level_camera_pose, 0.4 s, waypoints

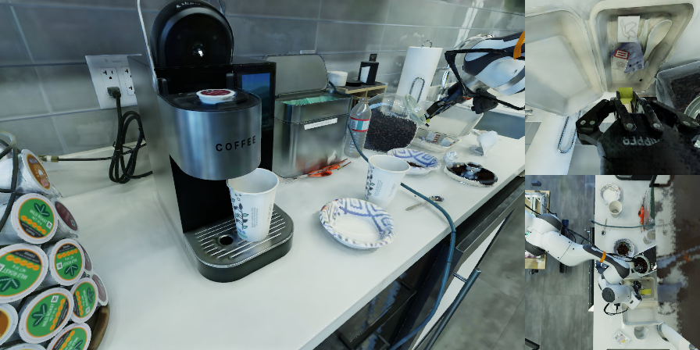R 641 277 963, -33 80 50, -83 0 -56, 30. Camera 373, 1 49 87, 100 -2 0
R660569491467580550417500444030

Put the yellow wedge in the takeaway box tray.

R660573491468582547417500444001
